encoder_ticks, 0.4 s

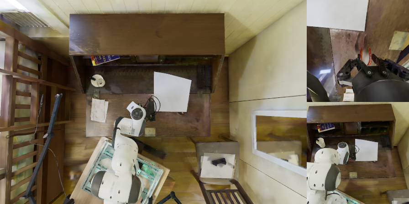R joints 10 2 4 -153 -1 157 -106, 402 103 40, 0 0 -100, -85 -53 0, 48. Camera 470 34 1458, 3 2 -100, 45 -89 0
2165,2071,2094,302,2037,3832,847,48

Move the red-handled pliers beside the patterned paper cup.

2213,2132,2141,519,2024,3675,1073,8
